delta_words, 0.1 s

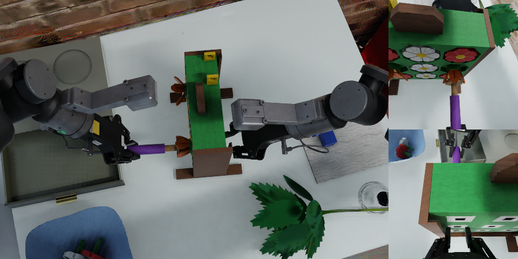R 65 866 239, -71 71 -5, -8 -1 100, 23. L -114 864 225, 49 87 -11, 8 -17 -98, 17. Camera 980, 0 96 29, 100 0 0

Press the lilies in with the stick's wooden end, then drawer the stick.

R close 1 L right 11 tipaway 0 close 17
